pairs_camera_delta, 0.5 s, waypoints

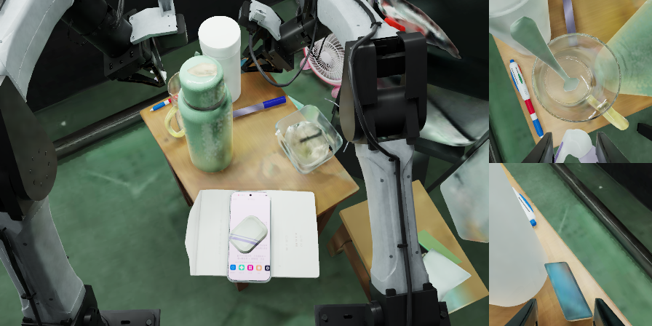R 8 -208 837, -77 28 57, 5 -87 49, 35. L -144 -147 683, 45 36 82, 19 86 -48, 27. Camera 718, -2 -41 -91

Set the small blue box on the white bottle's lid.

R: position x=+0 y=-9 z=-11 rotation rx=+1.7 ry=-0.2 rz=+0.7 grip=-1 | L: position x=+0 y=+0 z=+0 rotation rx=+0.0 ry=+0.0 rz=-0.1 grip=-3
